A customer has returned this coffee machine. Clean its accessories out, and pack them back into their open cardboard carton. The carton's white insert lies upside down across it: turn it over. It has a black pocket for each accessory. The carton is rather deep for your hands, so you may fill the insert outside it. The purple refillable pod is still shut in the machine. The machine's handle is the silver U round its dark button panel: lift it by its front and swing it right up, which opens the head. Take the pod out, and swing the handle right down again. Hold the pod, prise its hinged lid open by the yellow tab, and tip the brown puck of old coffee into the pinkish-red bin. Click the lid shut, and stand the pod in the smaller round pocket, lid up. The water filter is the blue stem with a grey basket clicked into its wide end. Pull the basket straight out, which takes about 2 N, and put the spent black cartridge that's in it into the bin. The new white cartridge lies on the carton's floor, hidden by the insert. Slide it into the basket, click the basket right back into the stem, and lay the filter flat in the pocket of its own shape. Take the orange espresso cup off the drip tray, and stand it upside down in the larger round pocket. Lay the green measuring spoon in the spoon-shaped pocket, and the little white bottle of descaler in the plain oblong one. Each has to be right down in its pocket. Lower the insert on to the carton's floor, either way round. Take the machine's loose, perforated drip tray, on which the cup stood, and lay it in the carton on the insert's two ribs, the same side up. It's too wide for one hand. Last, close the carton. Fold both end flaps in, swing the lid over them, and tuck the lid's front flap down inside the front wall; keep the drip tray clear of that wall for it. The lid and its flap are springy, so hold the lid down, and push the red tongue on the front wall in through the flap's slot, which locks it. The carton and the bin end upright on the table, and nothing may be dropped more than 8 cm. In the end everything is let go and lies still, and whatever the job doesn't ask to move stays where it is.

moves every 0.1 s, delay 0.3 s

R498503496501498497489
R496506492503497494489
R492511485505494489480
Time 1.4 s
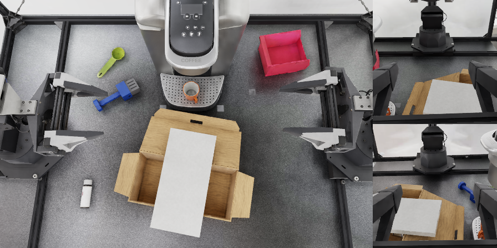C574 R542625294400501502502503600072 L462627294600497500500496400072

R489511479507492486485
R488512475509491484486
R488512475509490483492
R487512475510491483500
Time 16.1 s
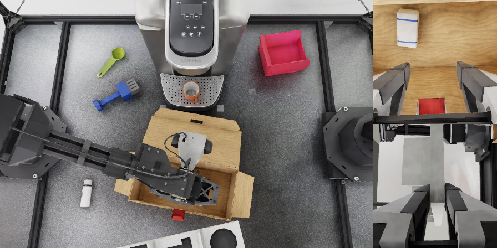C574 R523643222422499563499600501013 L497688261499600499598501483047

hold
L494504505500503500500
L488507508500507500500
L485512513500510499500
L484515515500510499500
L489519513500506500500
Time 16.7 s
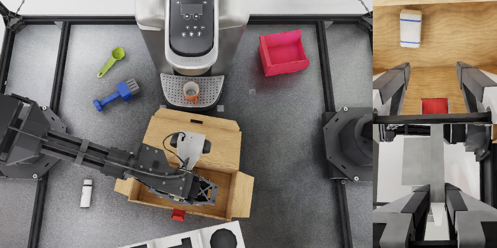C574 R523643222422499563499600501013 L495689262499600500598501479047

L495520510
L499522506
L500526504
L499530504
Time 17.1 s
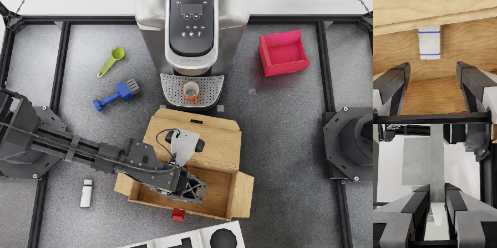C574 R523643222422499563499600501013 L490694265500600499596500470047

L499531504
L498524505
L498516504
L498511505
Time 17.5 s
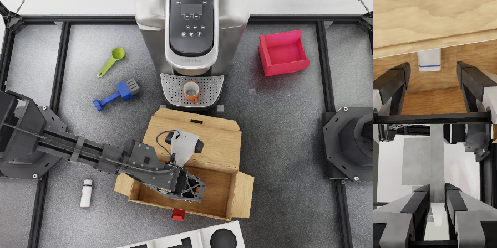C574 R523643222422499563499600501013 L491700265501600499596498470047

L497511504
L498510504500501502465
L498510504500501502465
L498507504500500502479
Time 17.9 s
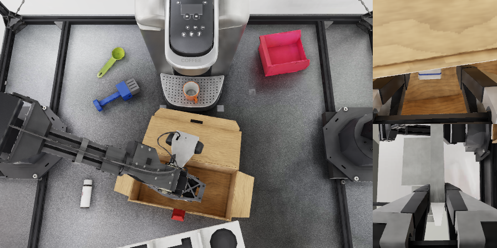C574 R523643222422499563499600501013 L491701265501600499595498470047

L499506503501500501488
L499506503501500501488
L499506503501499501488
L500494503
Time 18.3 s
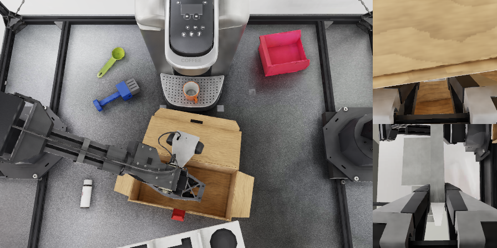C574 R523643222422499563499600501013 L491702265501600499595499469024

L500482503
L500462503
L505443500
L508430500499499497490
L508427499499499497490
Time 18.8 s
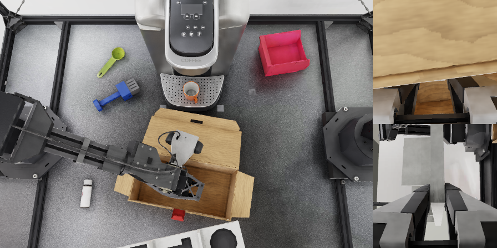C574 R523643222422499563499600501013 L488700266496600500595503469024

L499436508498493494490
L489446515497487492490
L481462524497482491490
L474478528497480493490
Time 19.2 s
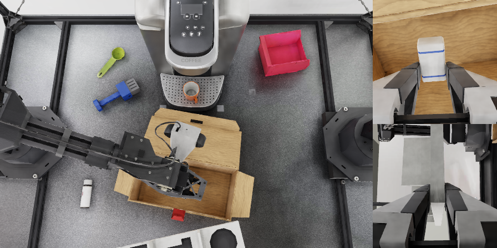C574 R523643222422499563499600501013 L489679266498600500596502471024

L473490529498479494490
L472497529498478495490
L472503528498478496490
L473506528498479497490
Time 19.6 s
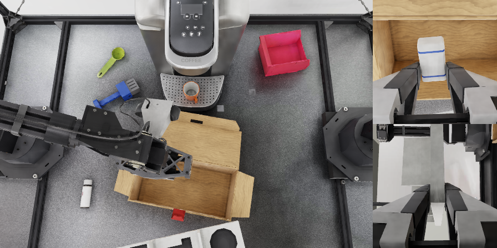C574 R523643222422499563499600501013 L481670276506600498600494495024

L474510527498479497490
L475512527498478498490
L475514525498478499490
L476516524498478499490
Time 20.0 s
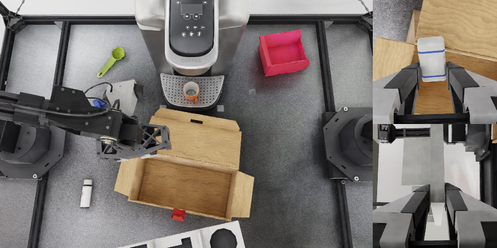C574 R523643222422499563499600501013 L471672286510599498597490522024

L478519523498479500490
L479523522498479501490
L480526520498479503490
L481529517498479504490
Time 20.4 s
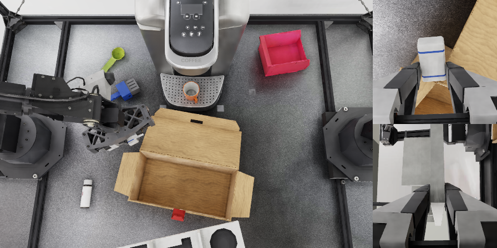C574 R523643222422499563499600501013 L463678294512599499587490548024

L485533513498480506490
L488536510498482508490
L492527506498489507490
L495524503499493505490
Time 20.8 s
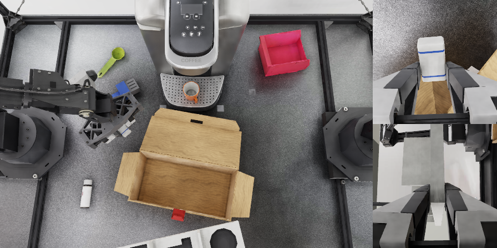C574 R523643222422499563499600501013 L456687301509600500572494569024

L496523501499494505490
L496519500499495504490
L497517500499497503490
L497516499499498502490
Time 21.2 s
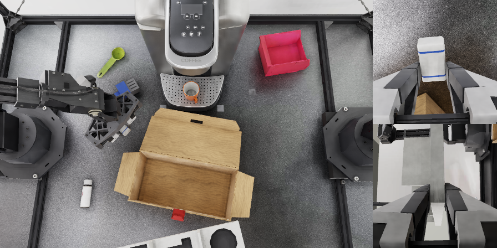C574 R523643222422499563499600501013 L455695303503600499563498577024

L497514500
L497511499
L497511499
L497512499
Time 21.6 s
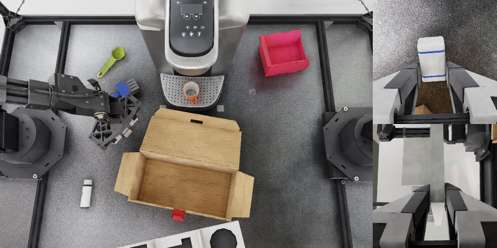C574 R523643222422499563499600501013 L455699303502600499562499578024

L497512499
L497512499
L497509499
L497506499
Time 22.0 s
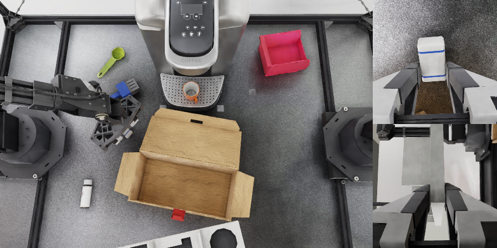C574 R523643222422499563499600501013 L455702303502600499562499579024

L496505499
L496505499
L496505499
L497504499
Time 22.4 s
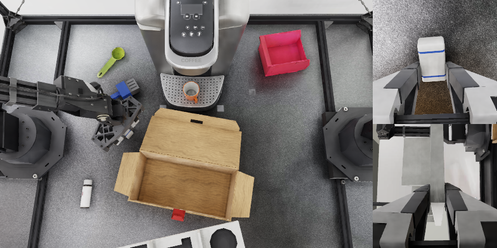C574 R523643222422499563499600501013 L455703303502600499562499579024

L498503499
L498502499
L498502500
L498502500
L498502500
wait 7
L499502500500500501517
L499502500500500501517
L499501500500499501512
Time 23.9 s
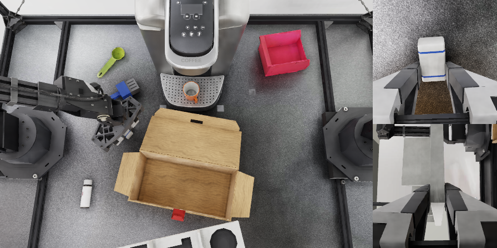C574 R523643222422499563499600501013 L455703303502600499561500579024

hold
hold
hold
hold
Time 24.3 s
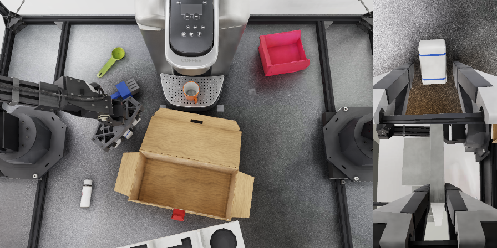C574 R523643222422499563499600501013 L454704303501600499561500580039

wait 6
L501489500
L501478500
L506465497501504498495
L512458493501507496495
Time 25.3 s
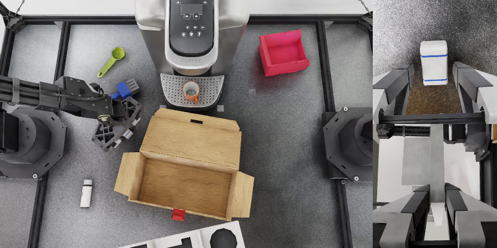C574 R523643222422499563499600501013 L453704303499600498560502580040

L513461492501508496500
L516462488501512496500
L519461485501515496500
L520461483501516496500
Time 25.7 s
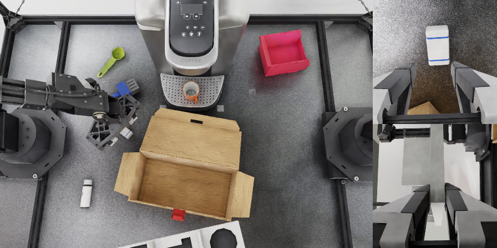C574 R523643222422499563499600501013 L454693301499600499564501577036

L520461483501516496500
L520460482501516496500
L521458482501516496500
L516470488500511496500
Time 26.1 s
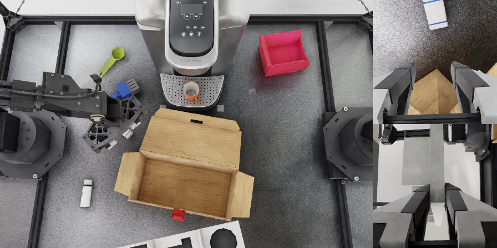C574 R523643222422499563499600501013 L459682296500600499576500565036

R500502506501501500490 L515469488501511496500
R501503513500502501490 L517464485501512496500
R500505519500503501490 L519459481501515497500
R500503516 L515469486500511497500
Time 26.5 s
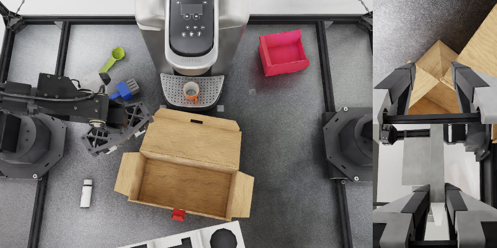C574 R523643223422499563499600501013 L463672291501600499585499553036

R499505526500504500490 L515470487501511497500
R499509535500505499490 L518466485501512497500
R499511541500506499490 L519462482501514498500
R498508531500505499490 L514471486500510498500
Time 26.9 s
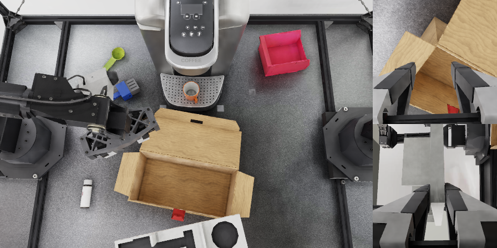C574 R524645227423498564498600501013 L468662286502600500591498541036

R499510532500505499490 L515471487500510498500
R500511537500506500490 L518467485501512497500
R501513543500507500490 L520462481501514497500
R500510534500506499490 L515471485501510497500
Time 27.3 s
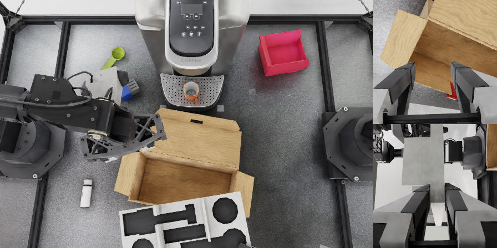C574 R524647238426498567499600501013 L472652282502600500596498529036

R500509531500505499490 L516475487500508498500
R501510528500504499490 L519477489500508499500
R501510527501504499490 L518478489500508499500
R500509526501504499490 L516480490500507498500
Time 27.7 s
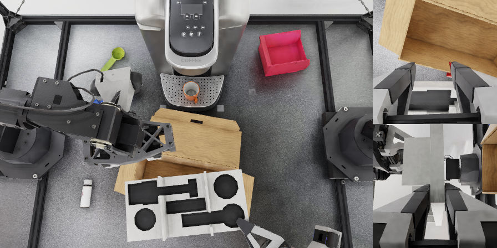C574 R524650249430498571498600500013 L477644277503600500599497517036

R500508523500504499490 L514482491500506497500
R500506516 L509486493500505497500
R501506514 L509490495500504498500
R501505513 L510492497501503499500
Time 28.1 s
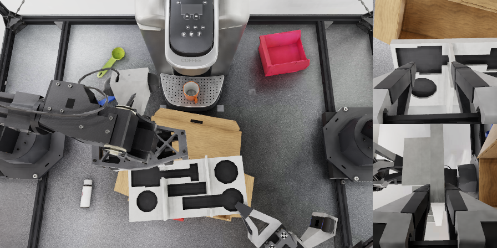C574 R524653256432499573498600500013 L482639274501600501600499510036

R501506513501503499490 L511493497501503499500
R500505514501503500490 L511493497500504499500
R501506514501503500490 L511493497500503499500
R501506514501503499490 L510492497500503499500
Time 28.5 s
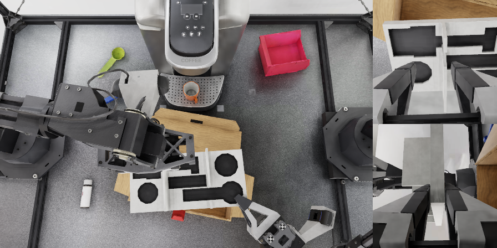C574 R524653259433499574499600500013 L485638273500600501600500507036

R501504510 L507492497500502498500
R500503507 L504492498500502498500
R500504506 L503492499500502497500
R501504506 L502492499500502497500
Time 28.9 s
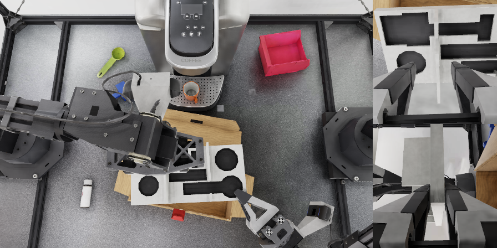C574 R525654262434499575498600500013 L488638272498600502600502505036

R501504506 L502492499500501497500
R500503505 L502492498500501497500
R500502503 L502493498499501497500
R500501502 L501494499
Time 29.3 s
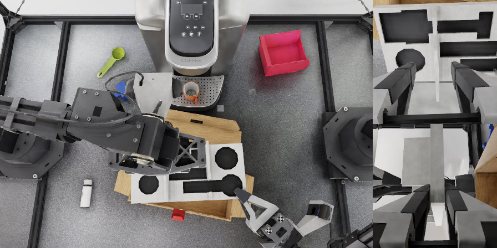C574 R525655263434499575499600500013 L488638272498600502600502505036

L500496500
L500496501
L499496500
L500497500
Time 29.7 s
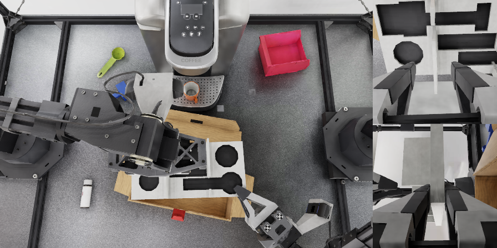C574 R525655263435499576499600500013 L488638272499600502600501504036

hold
hold
hold
L500509499499500499500
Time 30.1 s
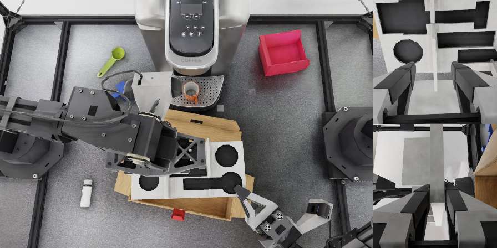C574 R525655263435499576499600500013 L488637272500600501600500504036

L501517498498499499500
L500518498
L498519499
L498519500
L498518500
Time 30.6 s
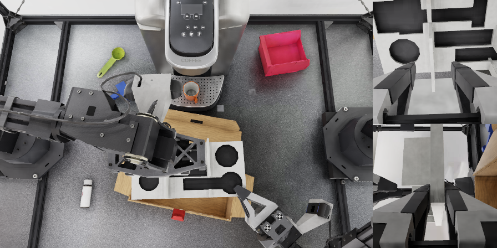C574 R525655263435499576499600500013 L489639271502600500600498504036

L497515500
L497514501
L497514501
L497513501
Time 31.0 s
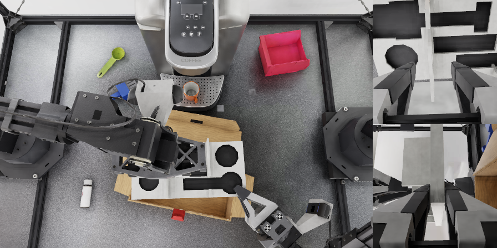C574 R525655263435499576499600500013 L489644271502600499600498504036

L497514501
L497513501
L497510501
L497507501
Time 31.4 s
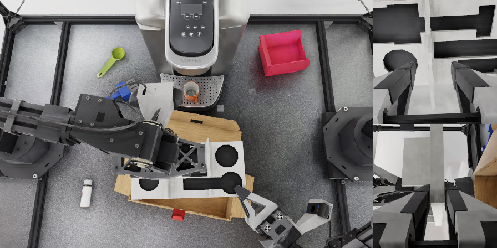C574 R525655263435499576499600500013 L489647271502600499600498504036

L497506501500499501464
L497505501500499501464
L497505501500499501479
L498504500
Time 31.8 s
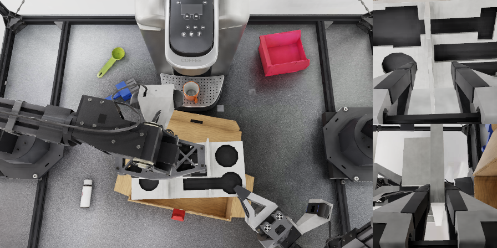C574 R525655263435499576499600500013 L489648271503600499600497504021

L498504500
L498504500
L499503501
L499502501
